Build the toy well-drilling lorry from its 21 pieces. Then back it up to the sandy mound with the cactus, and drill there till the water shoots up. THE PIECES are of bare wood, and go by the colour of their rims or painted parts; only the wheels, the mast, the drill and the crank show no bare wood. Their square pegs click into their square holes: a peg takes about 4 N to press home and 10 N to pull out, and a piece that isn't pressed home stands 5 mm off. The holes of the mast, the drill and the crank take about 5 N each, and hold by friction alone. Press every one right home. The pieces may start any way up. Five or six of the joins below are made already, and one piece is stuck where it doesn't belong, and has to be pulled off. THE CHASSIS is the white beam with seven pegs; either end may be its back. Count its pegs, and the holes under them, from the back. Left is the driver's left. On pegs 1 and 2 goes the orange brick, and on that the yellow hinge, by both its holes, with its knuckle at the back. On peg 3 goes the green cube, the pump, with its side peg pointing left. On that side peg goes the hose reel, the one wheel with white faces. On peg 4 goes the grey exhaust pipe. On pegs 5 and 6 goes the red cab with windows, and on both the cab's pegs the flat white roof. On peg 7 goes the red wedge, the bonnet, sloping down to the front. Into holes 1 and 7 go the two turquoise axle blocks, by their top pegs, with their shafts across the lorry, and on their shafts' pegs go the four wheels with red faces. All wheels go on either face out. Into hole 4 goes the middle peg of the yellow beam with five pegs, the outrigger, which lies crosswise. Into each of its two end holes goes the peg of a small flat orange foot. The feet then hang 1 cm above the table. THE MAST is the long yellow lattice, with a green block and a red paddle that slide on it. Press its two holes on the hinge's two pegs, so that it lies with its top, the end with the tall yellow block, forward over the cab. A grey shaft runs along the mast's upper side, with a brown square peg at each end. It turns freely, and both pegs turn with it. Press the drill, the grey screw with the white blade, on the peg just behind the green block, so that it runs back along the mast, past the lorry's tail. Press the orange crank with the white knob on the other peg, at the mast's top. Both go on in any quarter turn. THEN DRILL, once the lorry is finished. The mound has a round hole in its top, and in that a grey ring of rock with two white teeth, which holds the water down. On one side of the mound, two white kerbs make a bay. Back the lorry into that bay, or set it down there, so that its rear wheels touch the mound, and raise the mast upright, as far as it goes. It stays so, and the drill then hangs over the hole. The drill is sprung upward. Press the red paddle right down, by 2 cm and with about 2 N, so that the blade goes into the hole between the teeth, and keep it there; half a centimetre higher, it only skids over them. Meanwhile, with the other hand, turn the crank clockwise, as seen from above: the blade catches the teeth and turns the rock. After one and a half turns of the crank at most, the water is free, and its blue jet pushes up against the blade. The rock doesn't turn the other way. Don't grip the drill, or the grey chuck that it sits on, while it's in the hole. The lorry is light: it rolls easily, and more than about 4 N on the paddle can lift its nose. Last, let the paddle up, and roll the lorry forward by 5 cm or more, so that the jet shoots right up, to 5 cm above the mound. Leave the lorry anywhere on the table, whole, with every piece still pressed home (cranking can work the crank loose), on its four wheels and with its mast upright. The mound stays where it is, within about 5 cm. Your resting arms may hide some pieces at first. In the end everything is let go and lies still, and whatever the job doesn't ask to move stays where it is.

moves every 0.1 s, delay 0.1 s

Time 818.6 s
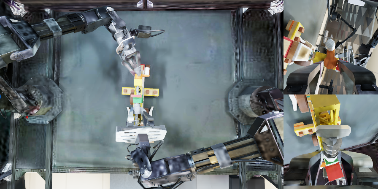C588 R490635242482574564596527496025 L492635270546515412474597503025

R503501497
R502501498
R503501498
R503501497
R502501497
R503501498
R502501498
R502501498
R502501498
R502500497
R502501497
R502501498 L501500500500500500515
R503501498 L501501500500500500515
R502500498 L501500501500500500513
R503501498
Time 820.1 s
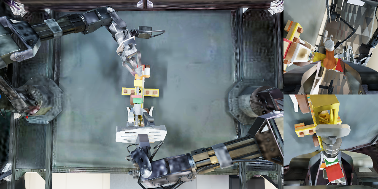C588 R490635242482575563596527496025 L493635270546515412475597503037

R502501498 L500502501
R502501497 L500502502
R502501498 L500502501
R502501498 L500502502
R502501498 L500501501
R502501498 L493498513
R503501498 L486496524
R500501499499500500490 L485476527513495502500
R498500500500500500490 L488457526525490504500
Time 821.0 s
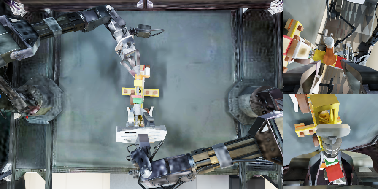C588 R490635242482575563596527496025 L490634272545516412474596504038

R499501500500500500514 L491436514534486501500
R499500499500500500514 L492428506536483499500
R500501500500500500512 L487425502535480495500
R500502499 L483426499533479493500
R503493491 L473438484533485492500
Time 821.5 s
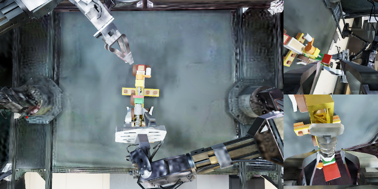C588 R490634242482575564596527496038 L486607277563550441468586540038

R505483483 L465452469534491493500
R518466488491505507500 L456477456534500496500
R530453497483511514500 L451496451533507498500
R541448512476516520500 L445510456534511499500
R547455522474519521500 L442516463535512498500
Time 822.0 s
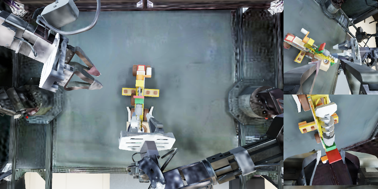C588 R495621239478579557592537485038 L468593259570565471475560576038

R551464523473520522500 L441517475535512495500
R553471520473520521500 L443518484535512493500
R555478514472519520500 L453517496531510491500
R556483512472519520500 L463515502528509490500
R556490508472520519500 L476513507521505492500
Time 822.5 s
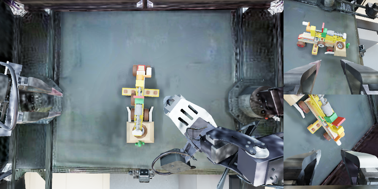C588 R517603248460586533564552443038 L442598247574567489499517598038

R555494505472520519500 L485511508516504494500
R553500501471519518500 L495508507509501497500
R552503498471519518500 L501505508505498499500
R548509496470518518500 L505503505503498500500
R544513493470517517500 L506503504
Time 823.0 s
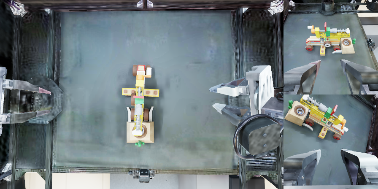C588 R542596251438578514526536411038 L435600249579561495505501600038

R536516493473515514500 L506504504
R529518492476513512500 L507504504
R519518492481509508500 L507503504
R513518493485507505500 L507503504
R504516495490504501500 L506504504
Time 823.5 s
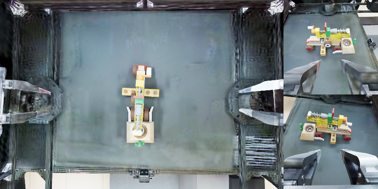C588 R558597249422562504501508400038 L435600249579561496505500600038

R499515495494501498500 L506504504
R496514497496500496500 L506504504
R495514498498500496500 L507503504
R495513498498500496500 L507503504
R494513496498500496500 L505504503
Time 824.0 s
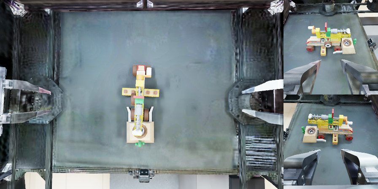C588 R559598249420560503498503400038 L435600249579561496505500600038

R495513496497500496500 L505503503
R494513496498499496500 L505503503
R494513497498500496500 L505503503
R495513497498500495500 L505504503
R495513497498500495500 L505504503
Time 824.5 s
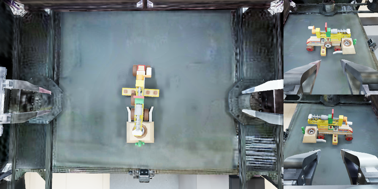C588 R559598248420560503498503400038 L435600249579561496505500600038

R494513496497499495500 L505504503
R494513496498499496500 L505503503
R495513497498500496500 L505503503
R494513497498500496500 L505504503
R494513497498500496500 L505503503
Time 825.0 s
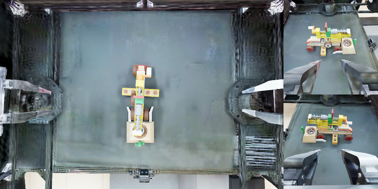C588 R559598249420560503498503400038 L435600249579561496505500600038

R494513496497499495500 L505504503
R495512496498499496500 L505503503
R495513497498500496500 L505503503
R494512497498500496500 L505503503
R494513496497499496500 L505503503
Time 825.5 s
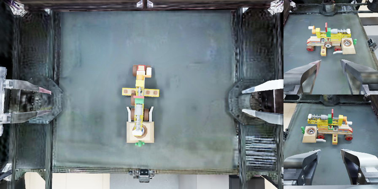C588 R559598249420560503498503400038 L435600249579561496505500600038

R495513496497499495500 L505504502
R495513497498500495500 L505503503
R495513497498500495500 L504503502
R494513496498500496500 L503501502
R494513497498500496500 L503502502
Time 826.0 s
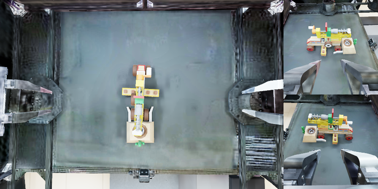C588 R560598248420560503498502400038 L436601249579561497505499600038

R494512496498499496500 L503502502
R494513497498499496500 L503501502
R494513497498499495500 L503502502
R494513497498500496500 L503502502
R494513497498500496500 L503502502
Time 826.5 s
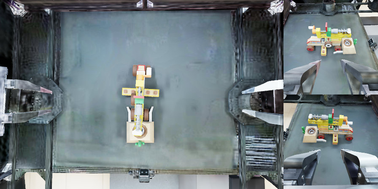C588 R559598248420560503498502400038 L436601249579561497505500600038

R494513496498499496500 L503501502
R495514497498500495500 L503501502
R495513497498500495500 L503501502
R495514496498499495500 L503502502
R495513496497499496500 L503501501
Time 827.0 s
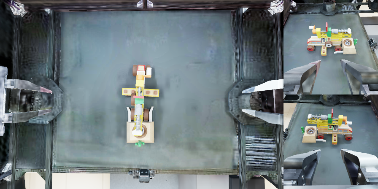C588 R559598249420560503498503400038 L436601249579561497504500600038

R494513496497499496500 L503502502
R494512497498500496500 L503502502
R495513497498500496500 L503502501
R494513497498500496500 L503502502
R495512497498500496500 L503502501
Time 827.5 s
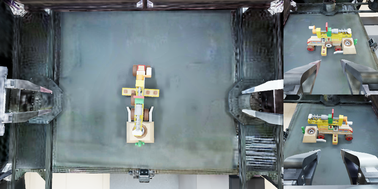C588 R559598248420560503498503400038 L436601249579561497504500600038

R494513497498500495500 L503502502
R495513496498499495500 L503501502
R495514496497499495500 L503502502
R494512496497499496500 L503502502
R494512497498500496500 L503502502
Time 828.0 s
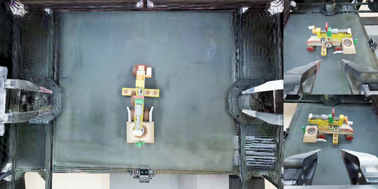C588 R560598248420560503498502400038 L436601249579561497504500600038

R494513497498500496500 L503501501
R494513497498500496500 L503501502
R494513497498500496500 L503502502
R494513497498499496500 L503501502
R494513496498499495500 L503502501
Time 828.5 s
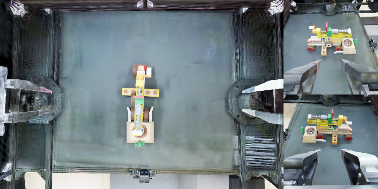C588 R559598249420560503498503400038 L436601249579561497504500600038

R495513496498500496500 L503502501
R495513497498500496500 L503502502
R494513496498499496500 L503502501
R494513497498499495500 L503502502
R495513497498499495500 L503502501
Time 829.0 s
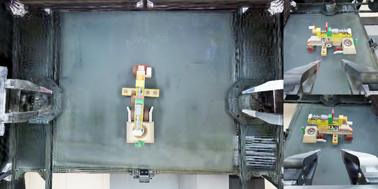C588 R559598248420560503498503400038 L436601249579561497504500600038

R494513497498500495500 L503502501
R494513497497500496500 L503502502
R494513497497500496500 L503502501
R494513497498500496500 L503502501
R494513497498500496500 L503502501
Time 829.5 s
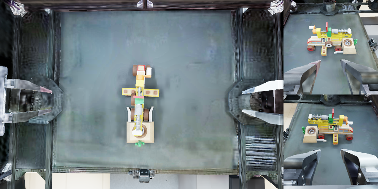C588 R560598248420560503498502400038 L436601249579561497504499600038

R494513496498499495500 L503501502
R494513496498499495500 L503501501
R494513497498500495500 L503502501
R494513497498500496500 L503501502
R494513496498499496500 L503501502
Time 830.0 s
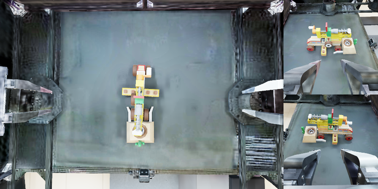C588 R560598249420560503498503400038 L436601249579561497504500600038

R494513496498499495500 L503502502
R494513496497499495500 L503501502
R495514496498499495500 L503501502
R494513498498500496500 L503502502
R494512497498500496500 L503502502
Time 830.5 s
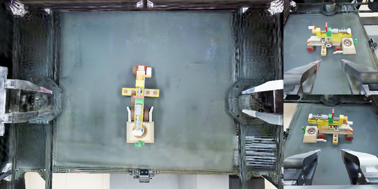C588 R560598248420560503498502400038 L436601249579561497504500600038

R494513497498500496500 L503502502
R494513496497500495500 L503502502
R495513496498499496500 L503501502
R494513497498500496500 L503502502
R495513497498500496500 L503502502
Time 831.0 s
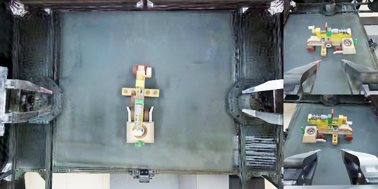C588 R559598249420560503498503400038 L436601249579561497505500600038

R495513496497499495500 L514504505501498499513
R494513495497499495500 L525507507502496497513
R494513497498500495500 L545518515504494495508
R494513497498500496500 L558525519505493493500
R494514497498500495500 L565535524506494492500
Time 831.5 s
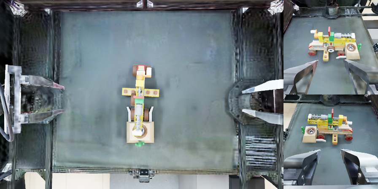C588 R560598248420560503498503400038 L446604251582557501501497600051

R494513497498500495500 L564540526507495491500
R494513496497499495500 L557546525506497491500
R494513496497499496500 L550551522506499490500
R494513497498500496500 L539553517504502490500
R494512497498500496500 L530553512502504490500
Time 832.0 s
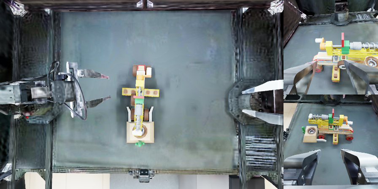C588 R560598248420560503498502400038 L471624261588546509495489599051

R495513496498499496500 L517552505498505490500
R495512497498500496500 L508551500496507490500
R494513497498500496500 L499548495493507490500
R495513497498499495500 L493545491491507490500
R494513496497499495500 L492544491492505492500
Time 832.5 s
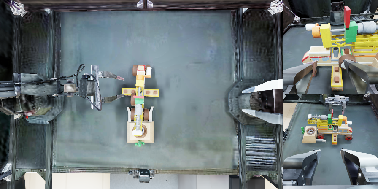C588 R560598248420560503498503400038 L477647261594533500503494600051

R494514497498500495500 L493542493494503494500
R494513497498500496500 L496538496497501496500
R494512496498499496500 L498533500499500497500
R494513496498499496500 L506523501
R494513497498500496500 L515513501
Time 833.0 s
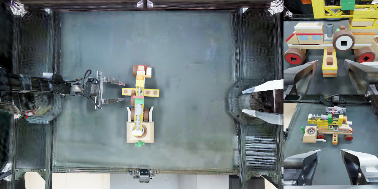C588 R560598248420560503498503400038 L476664259596527494506500600051

R494513497498500496500 L514503500
R494513496498499495500 L508499498
R495513496497499495500 L503497498
R494513497498500495500 L502497498
R494513497498500496500 L502496499
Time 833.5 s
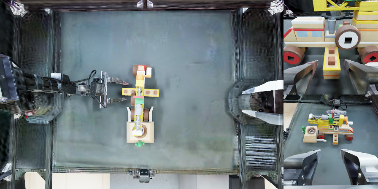C588 R560598248420560503498503400038 L479667260596527495505500600051

R494512496498499496500 L501497498
R494512496497500496500 L501496498
R494513497497500496500 L501496498
R494513497498500495500 L501497498
R494513497498500495500 L501497498
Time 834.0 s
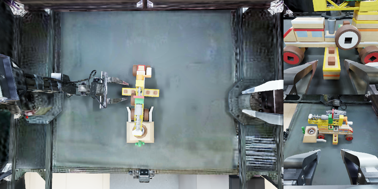C588 R559598248420560503498502400038 L479667260596527495505500600051

R494513497498499496500 L501496498
R494512496498499496500 L501496498
R494513497498500496500 L501496498
R494513497498500495500 L501496498
R494513497498500495500 L501496498
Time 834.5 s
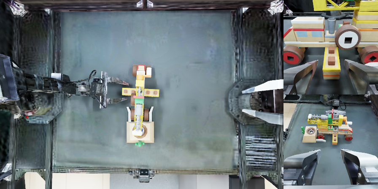C588 R559598248420560503498503400038 L479667259596527495505500600051

R494513496497500495500 L501496499
R494513496497499495500 L501496499
R494513496498499496500 L501496500
R494513497498500496500 L501496500
R494513497498500496500 L501496500
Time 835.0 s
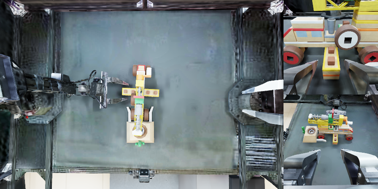C588 R560598248420560503498503400038 L479667259596527495505500600051

R494513496498499495500 L501496499
R494514496497499495500 L501496499
R495513496497500495500 L501497499
R494514497498500495500 L501496499
R494513497498500496500 L501496499
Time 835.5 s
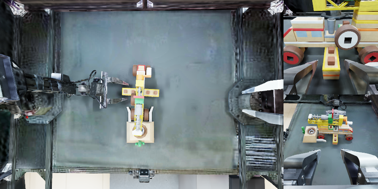C588 R560598248420560503498502400038 L479667259596527495505500600051

R494513496498499496500 L501496499
R494513496497499495500 L501496499
R494512497498500495500 L501496499
R494513498498500496500 L501496499
R494513497498500496500 L501496499
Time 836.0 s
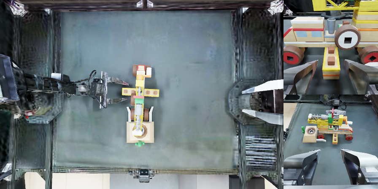C588 R560598248420560503498503400038 L479667259596527495505500600051

R494513496498499496500 L501496499
R495513496498499496500 L501496499
R494513496498499495500 L501497499
R495513497498500495500 L501496499
R494513497498500495500 L506497500
R494513496498499496500 L511498499
R494513496497499495500 L514499498
R494513496497499495500 L515500498499500499500
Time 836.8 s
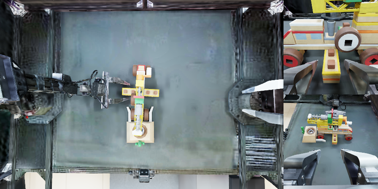C588 R560598248420560503498503400038 L482667259596526495506499600051

R494512497498500496500 L515501498
R494513497498500496500 L515501498
R494512497498500496500 L510501499
R494513497498500496500 L505500499
R494513497498500495500 L501501500500500499487
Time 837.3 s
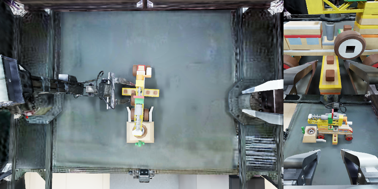C588 R559598249420560503498503400038 L487667259597526494506499600051

R494513496497499495500 L501501500500500499487
R495513496497499495500 L500501500500500499460
R494513497498500496500 L500499501500500499461
R494513497498500496500 L501498500500500499470
R494512496498499496500 L501498500500500500470
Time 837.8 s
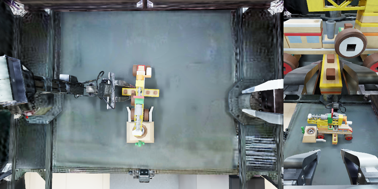C588 R560598249420560503498503400038 L487668259597525495506500600031

R495513496498499496500 L501499501500500500470
R494513496498500495500
R494513496498500495500
R495513496498499495500
R494513497498499495500
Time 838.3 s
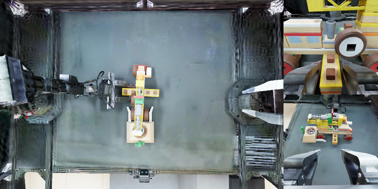C588 R560598248420560503498503400038 L487668259597525495506500600031

R494512497497500496500 L501498501
R494513498498500496500 L500499500
R494513497498500496500
R494512497498500496500
R494513497498500495500
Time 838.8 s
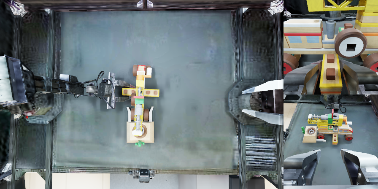C588 R560598248420560503498503400038 L487668259597525494506500600031

R494513496498499495500
R494513496497499495500
R494513496497499495500
R494513497498500496500
R494512497498500496500
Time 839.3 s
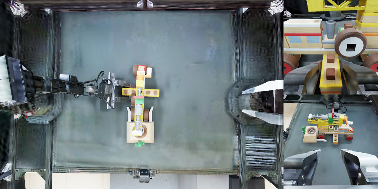C588 R560598248420560503498502400038 L487668259597526494506500600031

R494513496498499496500
R494513497498500496500 L500499498
R494513497498500496500 L499499496500498499490
R494513497498499496500 L499499494500497499490
R494513496497499495500 L498499492500496499490
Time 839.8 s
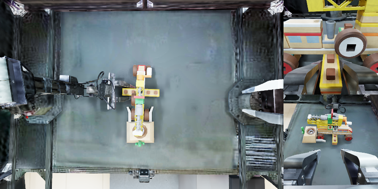C588 R559598248420560503498503400038 L487668258597526496504500600031

R494513497498500495500 L497499492500496499490
R494513497498500495500 L496499492500496499490
R494513496498499495500 L497499495
R494513496498499496500 L497500497
R494513497498500496500 L498499497
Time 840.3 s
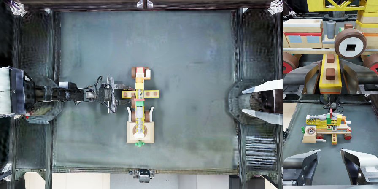C588 R560598248420560503498503400038 L487668256597525502498500600030

R494513497498500496500 L498499497
R494513497498500495500 L498499498
R495513496497499495500 L498500497
R494513496497499495500 L498499498
R494513497498500496500 L498499497
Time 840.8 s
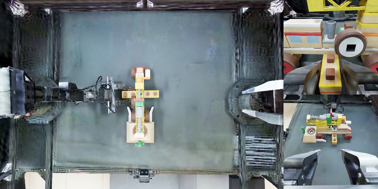C588 R560598248420560503498502400038 L487668256597525502498500600030

R494513497498500496500 L499499497
R494512496498499496500 L498499497
R495513496498499495500 L498500497
R495513497498500495500 L498500497
R495513497498500496500 L498499497
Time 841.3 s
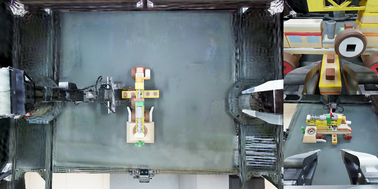C588 R560598248420560503498502400038 L487668256597525502498500600030

R494513497498499496500 L499499497
R494513496498499495500 L498499497
R495513497498500496500 L499499497
R494512497498500496500 L498500497
R494513496498499496500 L498499497
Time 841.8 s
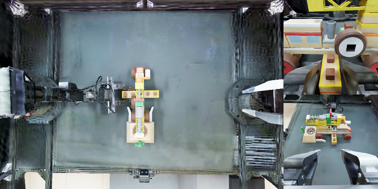C588 R560598249420560503498503400038 L487668256597525502498500600030

R495513496497499495500 L499499497
R494512496497499495500 L498500497
R494512497498500496500 L498500497
R494513497498500496500 L498500497
R494512497498500496500 L498500497
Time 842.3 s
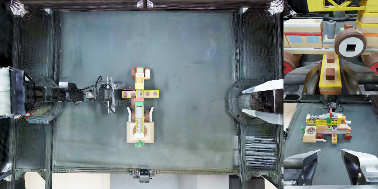C588 R560598248420560503498503400038 L487668256597525502498500600030

R494513496497500496500 L498500497
R494513497498500496500 L498500497
R494513496498499496500 L498499498
R494513496498499495500 L499500497
R495513496497499495500 L500499497
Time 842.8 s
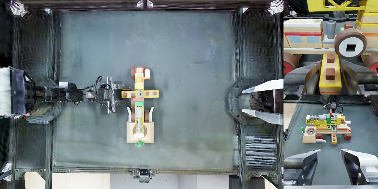C588 R559598249420560503498503400038 L486668256597525502498500600030

R494513497498500495500 L499500497
R494513498498500496500 L499500498
R494512496498499496500 L500498497
R494513496498500496500 L500498497
R494513497498500496500 L499500497
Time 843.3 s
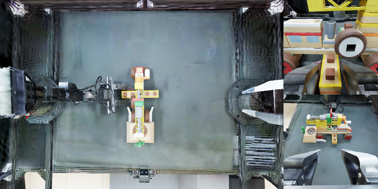C588 R560598248420560503498502400038 L486668256597525502498500600030

R494513496498499495500 L500499497
R494513496498499495500 L499499498
R494513497498499495500 L500499497
R494513497498499495500
R494513498498500496500 L499500497
